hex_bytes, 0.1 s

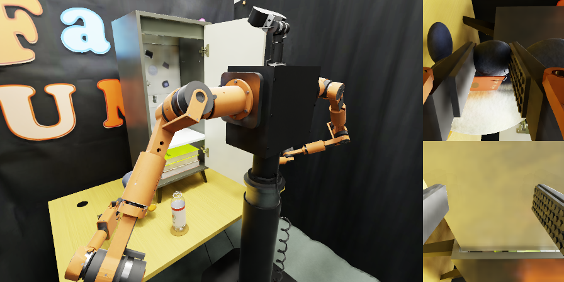R 162 537 1066, -97 0 -23, 0 -100 0, 65. L -426 601 801, -9 8 99, 1 -100 8, 25. Camera 739, 0 34 94, 100 0 0

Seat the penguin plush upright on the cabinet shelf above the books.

80080080080080080015F7EC8947A882F7757E7FFF
